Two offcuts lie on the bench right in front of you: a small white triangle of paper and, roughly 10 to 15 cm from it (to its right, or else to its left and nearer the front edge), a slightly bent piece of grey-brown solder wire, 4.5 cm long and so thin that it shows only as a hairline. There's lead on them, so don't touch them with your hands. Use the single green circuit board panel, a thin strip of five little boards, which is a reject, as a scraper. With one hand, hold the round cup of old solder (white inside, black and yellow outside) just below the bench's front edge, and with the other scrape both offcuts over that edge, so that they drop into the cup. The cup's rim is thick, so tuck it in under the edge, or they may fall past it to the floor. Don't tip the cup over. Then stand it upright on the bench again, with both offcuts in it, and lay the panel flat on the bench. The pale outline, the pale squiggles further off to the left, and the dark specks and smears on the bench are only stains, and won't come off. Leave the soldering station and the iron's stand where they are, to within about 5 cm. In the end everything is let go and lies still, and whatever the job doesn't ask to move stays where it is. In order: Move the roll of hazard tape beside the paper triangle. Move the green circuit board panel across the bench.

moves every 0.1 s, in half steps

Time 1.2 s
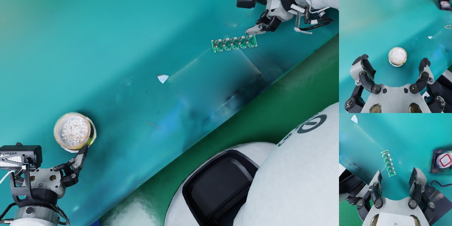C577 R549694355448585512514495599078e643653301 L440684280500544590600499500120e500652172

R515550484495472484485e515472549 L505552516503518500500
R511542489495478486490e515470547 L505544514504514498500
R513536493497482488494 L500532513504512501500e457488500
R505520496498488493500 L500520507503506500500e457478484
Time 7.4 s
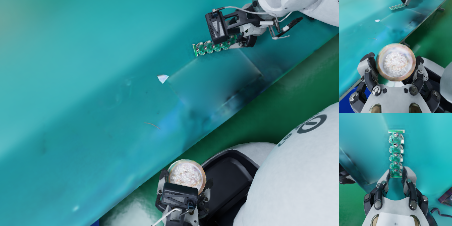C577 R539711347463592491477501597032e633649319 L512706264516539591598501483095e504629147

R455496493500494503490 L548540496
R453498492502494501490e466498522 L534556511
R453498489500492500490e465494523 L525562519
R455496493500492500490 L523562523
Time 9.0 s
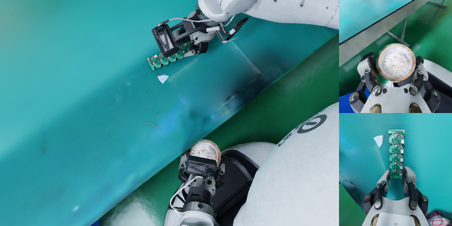C577 R510711342465592485461500592032e606648328 L523736281516539591598500483095e513652170

R484502498500498500490 L495498516
R482502494 L495498514
R484502495 L496498512
R485502496 L495498514
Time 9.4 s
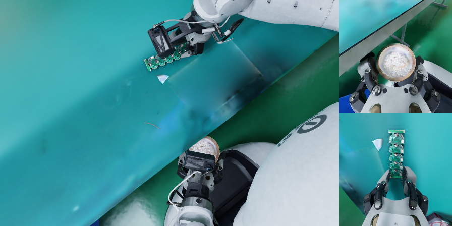C577 R507713342465592484461501592032e604647328 L523736284516539591598500483095e513652172

R485500496 L495500514
R487498497502498501490e493490510 L496500509
R490498497e496490509 L498500503
hold
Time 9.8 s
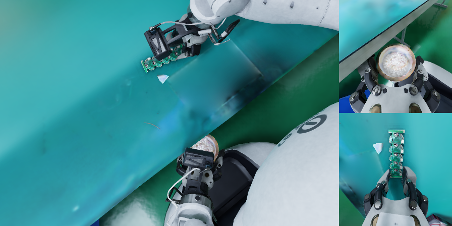C577 R505713341465592484460500592032e602646329 L522735285516539591598500483095e513653172

hold
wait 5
R501508498500496500490
R502516497500494500490
R505516494500496497490
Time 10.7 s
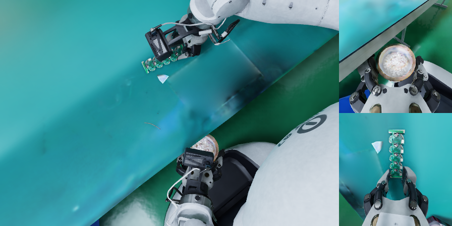C577 R506714342465592484458500591032e603646329 L522736285516539591598500483095e513653173

R504508488
R508504476501498498490
R514504465
R515504464
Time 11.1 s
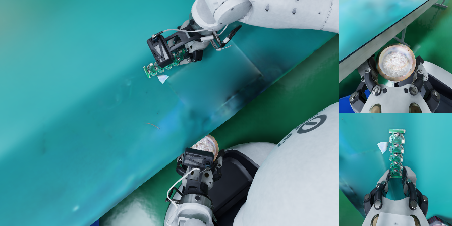C577 R507714338465592484458499591032e604647328 L522736285516539591598500483095e513653173

R517504465
R517504465500496497490
R517504465
R515504464498496499490
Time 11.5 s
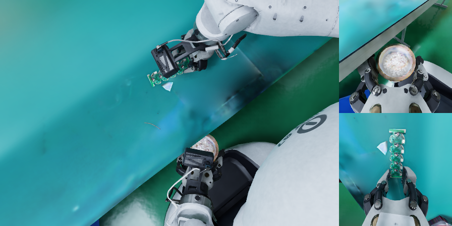C577 R510714332466593484456499590032e607648327 L522736285516539591598500483095e513653173

R517504465
R516504467500496497490
R517504465500494497490e514498501
R517504465e516498502
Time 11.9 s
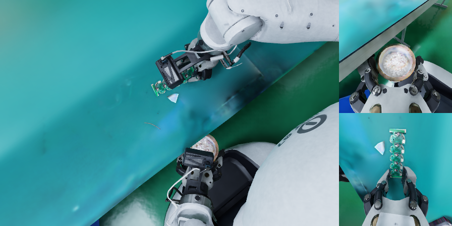C577 R512714326467593483454500589032e610649327 L522736285516539591598500483095e513653173

R518504466500496500490
R518504466500494500490
R518504466
R517504468500496497490
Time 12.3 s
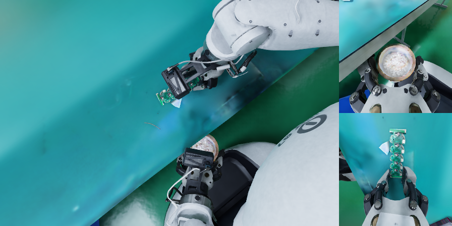C577 R515714320467593483452499588032e613649326 L522736285516539591598500483095e513653173

R518504466
R518504466498496499490
R520504467498494499490
R519504469
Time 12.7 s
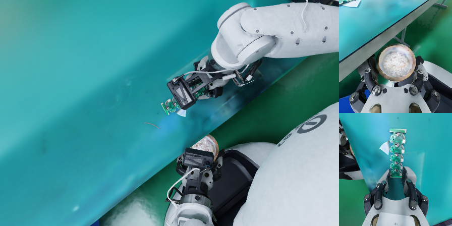C577 R518714314468593481450500586032e616650325 L522736285516539591598500483095e513653173

R519504469501496498490
R520504467e512494504
R520504467500496497490e511494506
R522504469500494497490
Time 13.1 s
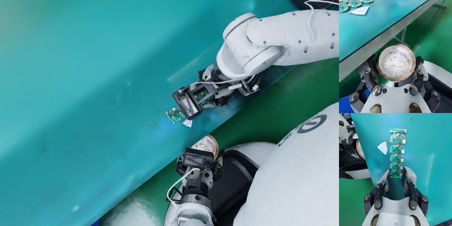C577 R521714309469593481448500585032e618649325 L522736285516539591598500483095e513653173

R520504467
R520504467501496498490
R520504467500494497490
R522504469
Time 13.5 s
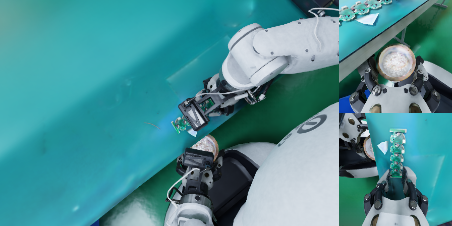C577 R524714303470593481446500584032e620649325 L522736285516539591598500483095e513653173

R519504472498496499490
R518504473
R519504475501496498490e509494504
R519504475e508494506
